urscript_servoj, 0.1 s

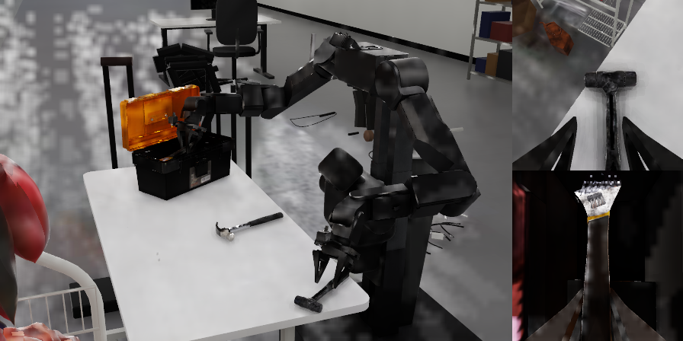R joints -34 46 22 -68 -61 31 73, 508 -382 131, 32 33 -89, 51 -85 -13, 23. L joints -2 -47 -10 96 47 46 -46, 374 509 53, 50 38 -78, 56 -83 -4, 47. Camera 980 1692 822, -32 -88 -34, -94 34 0
servoj([-0.6001, 0.8013, 0.3802, -1.1858, -1.0572, 0.5433, 1.2709]) # right
rq_move(196) # right
servoj([-0.0420, -0.8146, -0.1792, 1.6798, 0.8264, 0.7961, -0.8019]) # left
rq_move(136) # left

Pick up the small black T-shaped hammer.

servoj([-0.6592, 0.7381, 0.4884, -1.0391, -1.0065, 0.5721, 1.2774]) # right
rq_move(255) # right
servoj([-0.0067, -0.7611, -0.1868, 1.5996, 0.8458, 0.7536, -0.7573]) # left
rq_move(132) # left
